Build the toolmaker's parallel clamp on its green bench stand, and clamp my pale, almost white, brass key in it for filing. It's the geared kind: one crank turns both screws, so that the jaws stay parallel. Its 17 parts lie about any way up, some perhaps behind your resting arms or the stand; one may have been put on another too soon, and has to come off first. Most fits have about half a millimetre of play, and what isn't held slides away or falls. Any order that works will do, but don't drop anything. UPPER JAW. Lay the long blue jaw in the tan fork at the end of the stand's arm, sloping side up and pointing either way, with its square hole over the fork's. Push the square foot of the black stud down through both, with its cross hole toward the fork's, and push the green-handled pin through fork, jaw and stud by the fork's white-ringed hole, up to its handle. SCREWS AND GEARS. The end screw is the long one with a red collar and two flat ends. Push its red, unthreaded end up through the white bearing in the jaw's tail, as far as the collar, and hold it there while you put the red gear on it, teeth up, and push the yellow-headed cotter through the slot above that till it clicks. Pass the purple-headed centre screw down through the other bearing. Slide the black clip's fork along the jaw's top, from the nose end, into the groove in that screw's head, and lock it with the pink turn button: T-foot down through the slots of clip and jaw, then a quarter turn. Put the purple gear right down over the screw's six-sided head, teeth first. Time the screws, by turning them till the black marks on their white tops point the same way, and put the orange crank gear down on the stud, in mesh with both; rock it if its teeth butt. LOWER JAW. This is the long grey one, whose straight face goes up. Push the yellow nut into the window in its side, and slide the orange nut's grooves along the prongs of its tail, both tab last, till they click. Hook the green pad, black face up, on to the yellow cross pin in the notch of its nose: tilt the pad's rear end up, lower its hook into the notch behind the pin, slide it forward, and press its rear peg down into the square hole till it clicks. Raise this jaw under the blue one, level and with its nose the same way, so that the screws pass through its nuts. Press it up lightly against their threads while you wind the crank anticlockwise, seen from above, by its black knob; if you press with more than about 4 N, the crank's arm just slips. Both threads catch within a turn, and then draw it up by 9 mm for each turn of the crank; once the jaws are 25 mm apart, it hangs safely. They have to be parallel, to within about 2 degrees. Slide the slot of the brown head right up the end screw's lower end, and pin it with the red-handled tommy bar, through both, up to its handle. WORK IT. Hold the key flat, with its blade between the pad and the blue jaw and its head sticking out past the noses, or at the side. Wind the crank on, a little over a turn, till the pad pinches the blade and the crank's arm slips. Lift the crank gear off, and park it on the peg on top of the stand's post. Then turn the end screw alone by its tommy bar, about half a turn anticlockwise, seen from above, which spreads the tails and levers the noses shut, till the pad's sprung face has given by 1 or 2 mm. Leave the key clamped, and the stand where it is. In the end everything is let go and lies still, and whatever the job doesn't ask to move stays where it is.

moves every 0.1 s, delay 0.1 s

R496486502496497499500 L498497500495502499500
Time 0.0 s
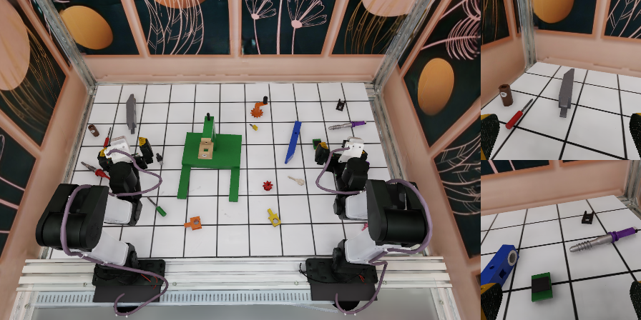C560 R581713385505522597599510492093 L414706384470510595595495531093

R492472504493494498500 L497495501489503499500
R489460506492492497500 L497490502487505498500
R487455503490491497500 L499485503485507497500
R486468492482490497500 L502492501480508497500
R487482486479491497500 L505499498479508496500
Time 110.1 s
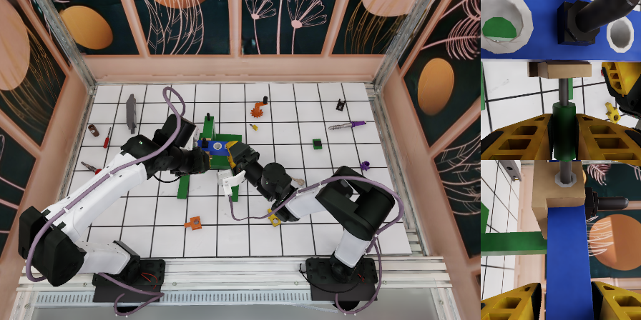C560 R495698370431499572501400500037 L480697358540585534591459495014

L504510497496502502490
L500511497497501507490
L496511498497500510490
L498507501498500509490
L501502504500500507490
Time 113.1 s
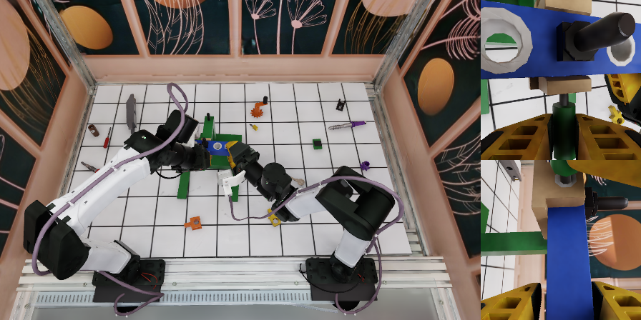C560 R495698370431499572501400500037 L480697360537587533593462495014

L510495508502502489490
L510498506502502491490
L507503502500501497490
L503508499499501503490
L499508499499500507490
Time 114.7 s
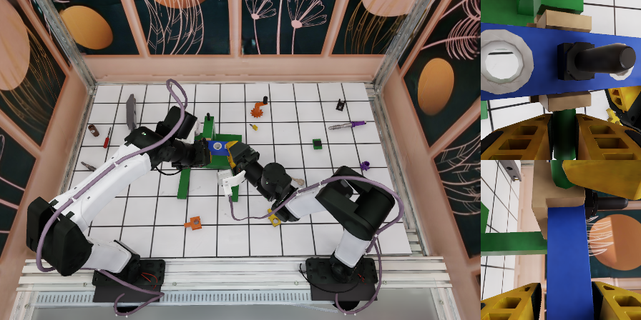C560 R495698370431499572501400500037 L480697362538586533592461495014

L504501503
L504501503
L504501503
L504501503
L504501503
L504501503
L504501503
L502502502501500500514
L500502500501499501512
L500502500500499501510
L499504496
L499505496
L499504496
L499504496
L499504496
L499504496
L499505496
L497500489
L494495483
L492489479
L489484476
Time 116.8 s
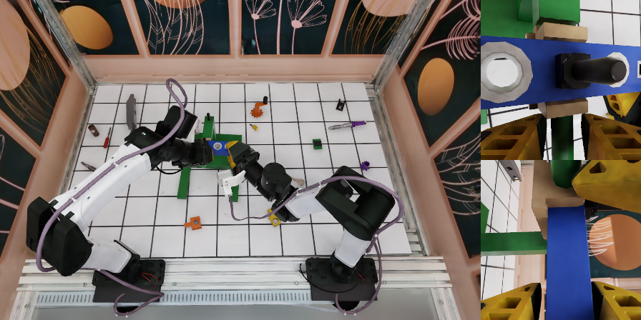C560 R495698370431499572501400500037 L480696363538585536592461495025

L487480472497500501500
L487480468494501500500
L489488469491502501500
L492497470490502501500
L493504472489502502500
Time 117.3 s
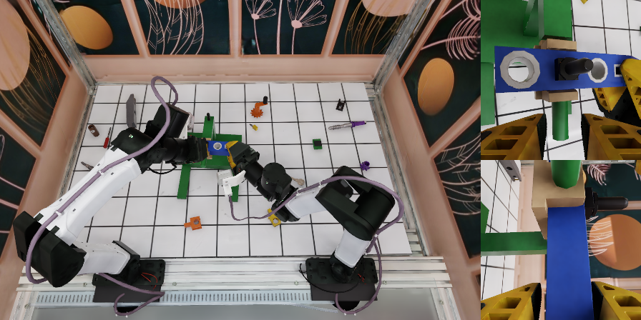C560 R495698370431499572501400500037 L477688363538582543592461494025

L494506472489502502500
L495505473489502502500
L495505473489503501500
L496504475490502501500
L497503478491502501500
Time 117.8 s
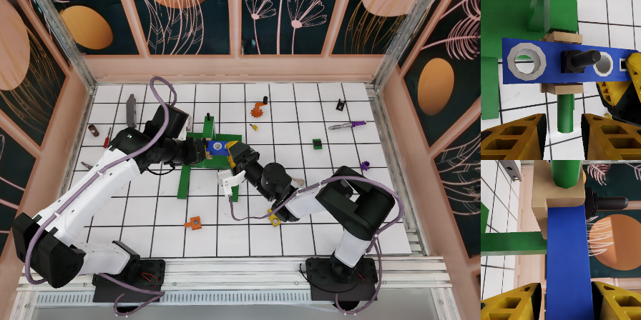C560 R495698370431499572501400500037 L476688361537584541592462495025

L498504483492502501500
L499506487493501501500
L499506491495501501500
L500504495
L500503498
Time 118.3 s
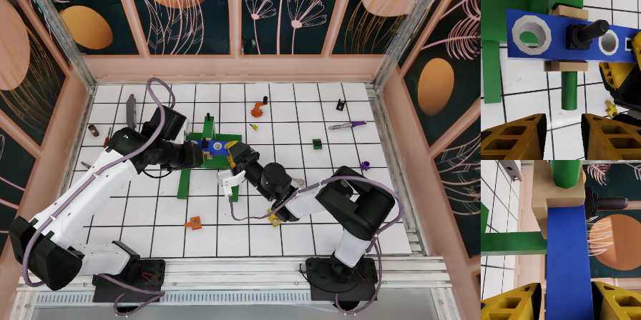C560 R495698370431499572501400500037 L474688357537586535593462497025

hold
hold
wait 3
R508499487499501500500 L486505502499497502508
R515498474498502499500 L472510502498493504508
R523498464497503498500 L459514502496490506505
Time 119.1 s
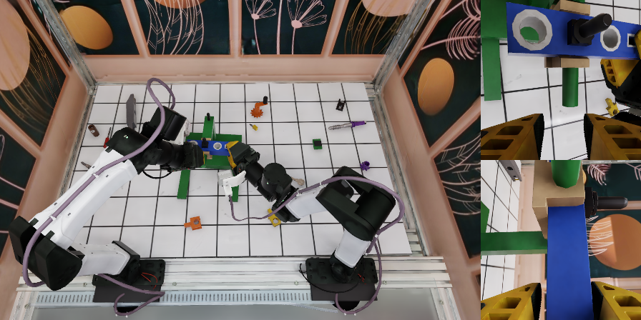C560 R496698369431500572501400500037 L474688357536587535593462498031

R516499473498503498500 L464515500496492506500
R513502481493506498500 L463519500496493508500
R511501485489509498500 L461523501495492509500
R512503480485511497500 L452526504494489510500
R511509487487509497500 L462521501496492509500
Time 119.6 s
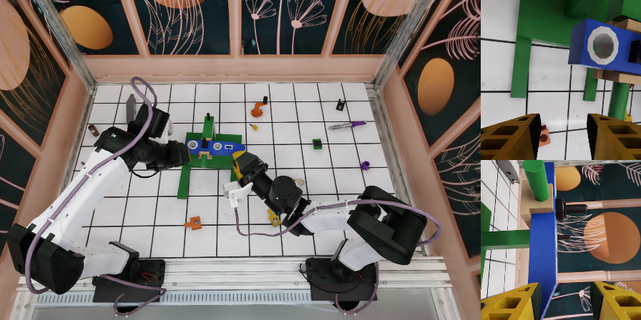C560 R500691358432500573504400503037 L461692359529589535593466512034

R512516496484510497500 L462521503496492509500
R513519502482510498500 L460524504495491510500
R512510501482509501500 L451527508494488511500
R507501500487507503500 L462524505495491510500
R505497503487506505500 L463527506494491510500
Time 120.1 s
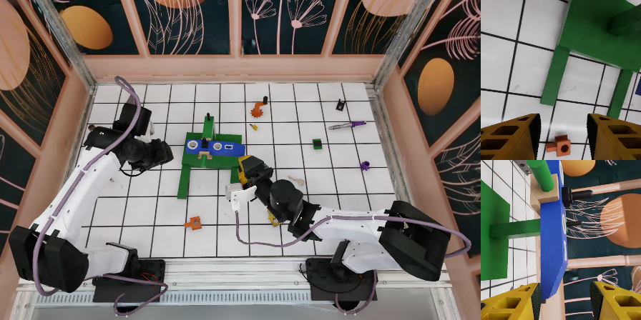C560 R504692354439511578506402518037 L448697362518592535592471526034

R506499504486506506500 L461529507494490509500
R508497505484506507500 L452532511493487510500
R507495505488506506500 L463526509495491509500
R507495506488506506500 L464525511496491509500
R508497507486506507500 L461525511497490508500
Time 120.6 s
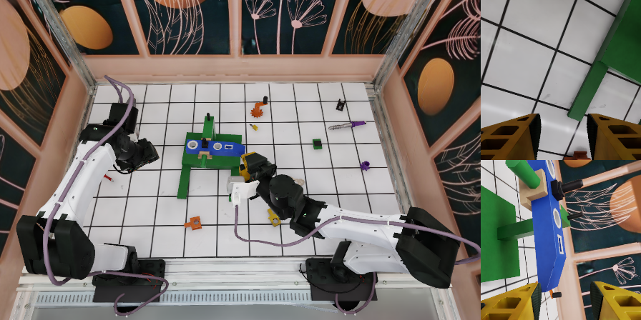C560 R505690354441517579515406532037 L436704365508595531589479541034

R510496508485506508500 L452529513496487509500
R507494506488505507500 L462525509496490508500
R505495504488504507500 L462524509497491508500
R505496504486503508500 L459524509497490508500
R507494505485504509500 L451528509496487509500
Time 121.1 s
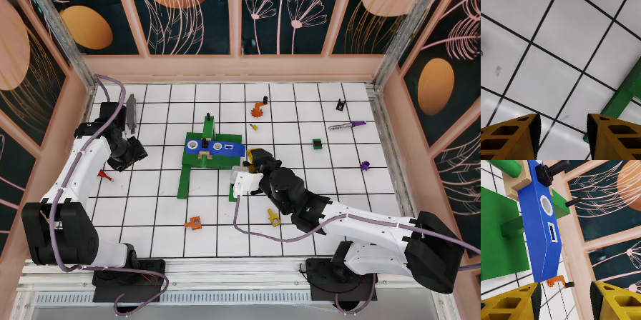C560 R508688357445523580525413542037 L424709369500596528583484554034

R505493503488502508500 L462525506495490508500
R503494501488502508500 L462524505496490507500
R504496502486502508500 L458524505496489507500
R506494503485503509500 L450526506496486508500
R504493502488502508500 L460522504496489507500
